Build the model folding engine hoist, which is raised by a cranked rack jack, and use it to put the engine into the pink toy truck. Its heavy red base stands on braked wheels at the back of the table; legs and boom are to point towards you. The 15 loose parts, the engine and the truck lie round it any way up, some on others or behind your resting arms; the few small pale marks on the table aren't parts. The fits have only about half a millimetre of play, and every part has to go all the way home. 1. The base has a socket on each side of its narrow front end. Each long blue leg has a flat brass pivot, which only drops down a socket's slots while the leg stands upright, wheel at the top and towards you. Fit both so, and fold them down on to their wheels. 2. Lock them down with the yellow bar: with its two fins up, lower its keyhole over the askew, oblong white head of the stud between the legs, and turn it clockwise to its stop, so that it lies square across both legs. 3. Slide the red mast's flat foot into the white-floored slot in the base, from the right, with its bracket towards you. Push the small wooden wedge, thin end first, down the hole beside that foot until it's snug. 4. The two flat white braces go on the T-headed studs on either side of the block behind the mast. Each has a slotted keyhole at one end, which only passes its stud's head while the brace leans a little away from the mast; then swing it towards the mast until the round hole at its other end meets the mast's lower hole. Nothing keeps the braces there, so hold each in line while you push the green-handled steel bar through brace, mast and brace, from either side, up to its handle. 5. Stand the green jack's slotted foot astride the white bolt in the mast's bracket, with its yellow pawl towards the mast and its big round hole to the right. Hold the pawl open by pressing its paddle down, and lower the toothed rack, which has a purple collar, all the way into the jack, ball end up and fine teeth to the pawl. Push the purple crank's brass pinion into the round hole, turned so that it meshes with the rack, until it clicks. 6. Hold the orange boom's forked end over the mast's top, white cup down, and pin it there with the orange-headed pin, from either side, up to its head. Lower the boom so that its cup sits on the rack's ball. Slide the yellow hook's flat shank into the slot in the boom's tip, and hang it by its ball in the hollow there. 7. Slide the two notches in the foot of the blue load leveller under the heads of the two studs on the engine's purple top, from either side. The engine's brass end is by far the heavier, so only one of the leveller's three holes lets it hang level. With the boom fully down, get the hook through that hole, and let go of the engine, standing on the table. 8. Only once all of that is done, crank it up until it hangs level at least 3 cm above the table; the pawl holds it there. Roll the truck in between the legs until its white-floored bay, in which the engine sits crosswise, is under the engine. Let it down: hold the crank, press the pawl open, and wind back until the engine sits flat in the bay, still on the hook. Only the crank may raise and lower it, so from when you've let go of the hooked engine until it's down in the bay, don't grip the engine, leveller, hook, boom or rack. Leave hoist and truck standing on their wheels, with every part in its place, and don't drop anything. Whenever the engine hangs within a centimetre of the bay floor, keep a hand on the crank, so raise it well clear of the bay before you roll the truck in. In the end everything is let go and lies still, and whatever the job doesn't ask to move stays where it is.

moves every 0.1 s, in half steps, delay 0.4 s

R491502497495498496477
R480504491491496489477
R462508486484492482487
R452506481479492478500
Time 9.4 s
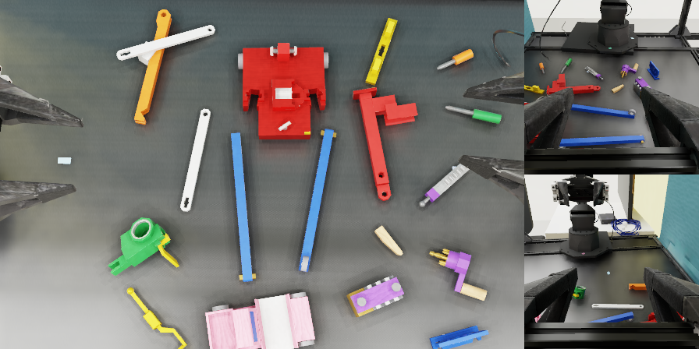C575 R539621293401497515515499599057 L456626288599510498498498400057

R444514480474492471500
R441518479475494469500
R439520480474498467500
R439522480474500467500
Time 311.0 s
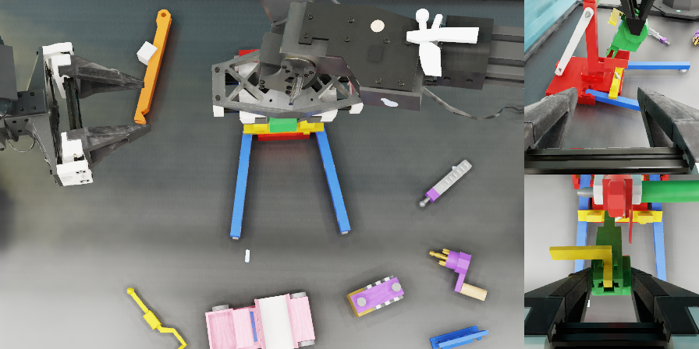C575 R501663311494599509600505504029 L464658313597517520520498402050

R515514509498502494490
R515516509500502493490
R517512511500502493490
R515512512500502493490
R515512509498502494490
R515514509498502494490
R504502507
R497496495
R496496493
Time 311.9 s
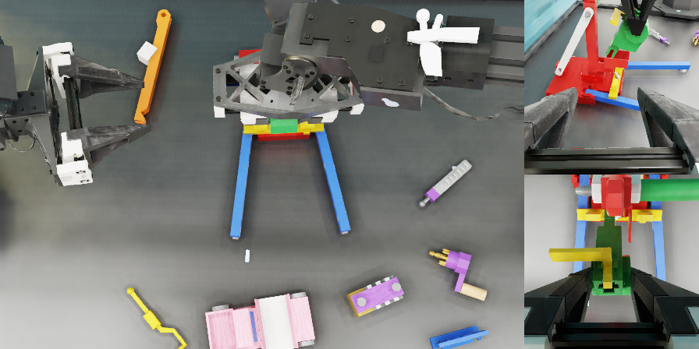C575 R502664312496600508600504504029 L464658313597517520520498402050

R495496492
R496496493
R496496493
R495496496
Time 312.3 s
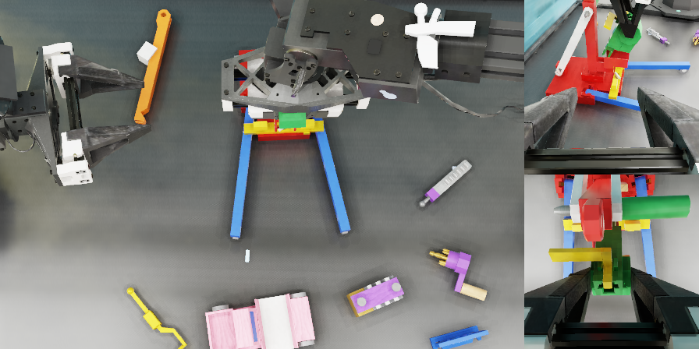C575 R504666314498600508600501502029 L464658313597517520520498402050

R496496498
R497496499
hold
R497496499
hold
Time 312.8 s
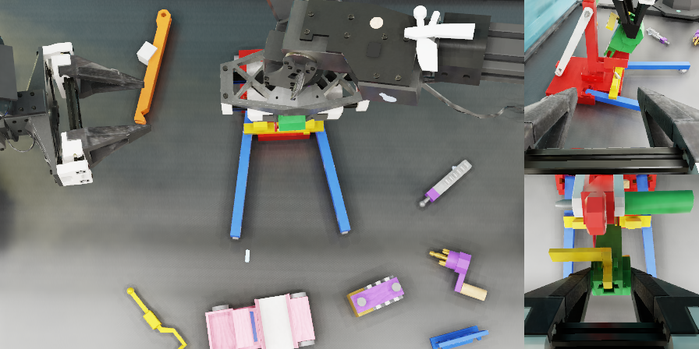C575 R504666313498600508600501503029 L464658313597517520520498402050

R498496501
hold
hold
R498496501
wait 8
R497496499491502504490
R496494498480502506490
R496494501483502504490
R501496509491504501490
R502500506
R502504503
R503504505
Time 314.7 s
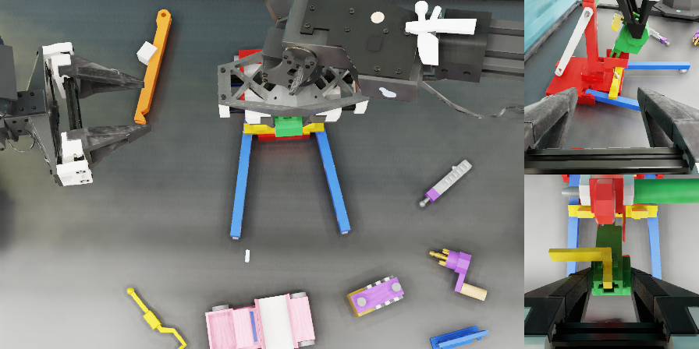C575 R503665311496600502600504503029 L464658313597517520520498402050

R503504505
R502504503
R502504503
R502504503
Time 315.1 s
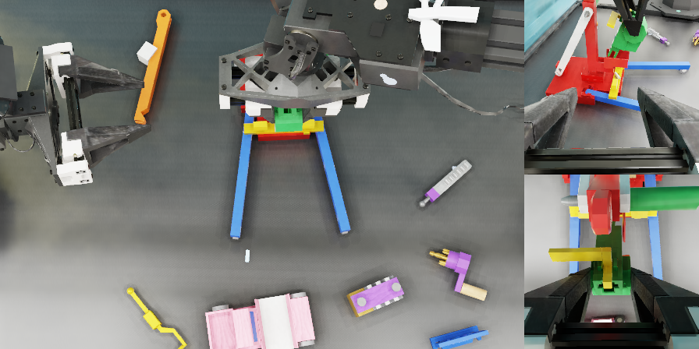C575 R503664312496600499600504502029 L464658313597517520520498402050

hold
hold
R500504500
R500508500
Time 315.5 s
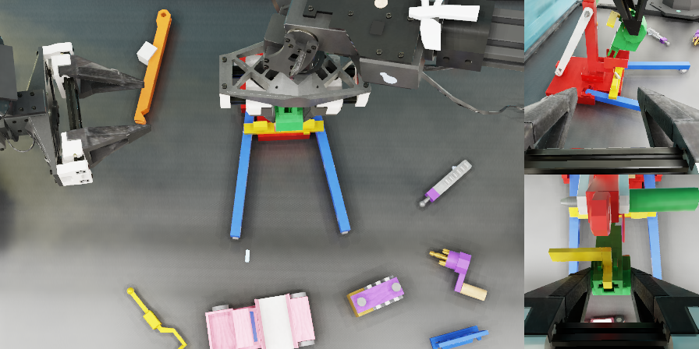C575 R503664312496600499600504502029 L464658313597517520520498402050

R501508502
R501506502
R503504501
R502504499
hold
R503504498
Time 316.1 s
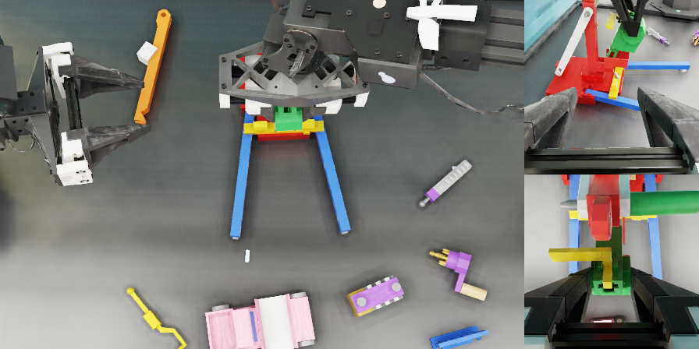C575 R503665312496600499600504502029 L464658313597517520520498402050

R502502499
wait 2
R503502498
R502504496
R502504499
R502504499
R500504500
hold
R501504502
R501504502
